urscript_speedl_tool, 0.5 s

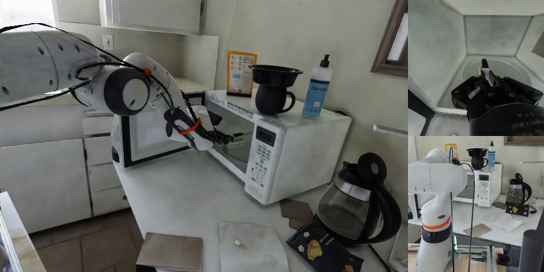R 161 429 1020, 78 28 55, 57 1 -82, 20. Camera 542, 3 39 92, 100 -8 0

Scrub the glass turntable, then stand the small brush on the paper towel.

speedl(in_tool([-0.004, 0.051, -0.163, 0.01, 0.01, -0.01]), a=5)
rq_move(255)
